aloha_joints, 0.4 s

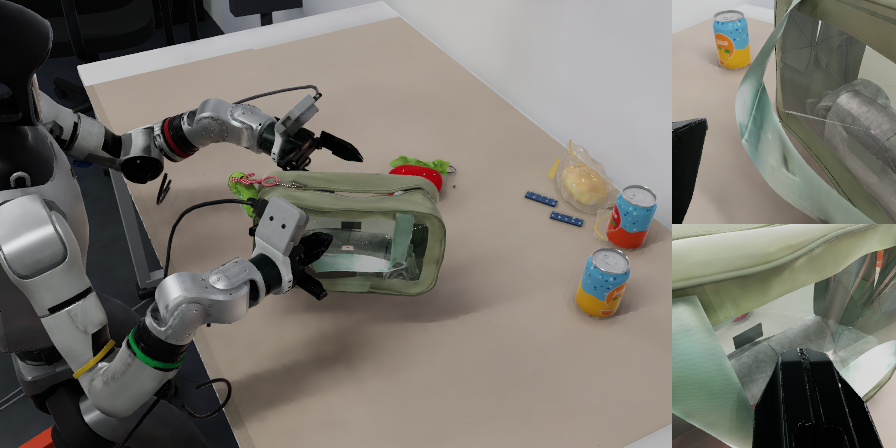R joints -20 -37 -30 -32 40 61 26, 339 -193 178, 90 41 -16, 41 -91 -1, 0. L joints -61 10 -12 11 -21 41 -26, 417 -70 176, 60 -79 -15, -79 -61 1, 82. Camera 78 -844 826, 29 69 -66, 92 -39 0
[-1.063, 0.169, -0.212, 0.199, -0.362, 0.715, -0.450, 0.98, -0.344, -0.650, -0.520, -0.562, 0.702, 1.062, 0.458, 0.00]

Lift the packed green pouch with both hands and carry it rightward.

[-1.033, 0.061, -0.300, 0.349, -0.310, 0.505, -0.455, 1.00, -0.223, -0.622, -0.488, -0.408, 0.592, 0.761, 0.646, 0.00]
